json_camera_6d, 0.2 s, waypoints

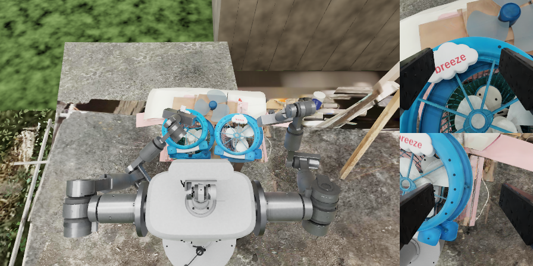R 366 -51 1299, -2 13 99, 99 -16 4, 64. L -83 -116 1412, 19 -22 96, 95 29 -12, 63. Camera 1410, 1 -46 -89
{"right": {"position": [0.366, -0.051, 1.299], "rotation": [-0.161, -0.979, 0.122, 0.987, -0.157, 0.042], "gripper": 0.064}, "left": {"position": [-0.083, -0.116, 1.412], "rotation": [0.251, -0.930, -0.267, 0.950, 0.290, -0.117], "gripper": 0.063}}

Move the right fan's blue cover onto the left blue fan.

{"right": {"position": [0.368, -0.050, 1.299], "rotation": [-0.159, -0.980, 0.123, 0.987, -0.155, 0.042], "gripper": 0.062}, "left": {"position": [0.019, -0.087, 1.410], "rotation": [0.294, -0.869, -0.397, 0.914, 0.378, -0.150], "gripper": 0.062}}
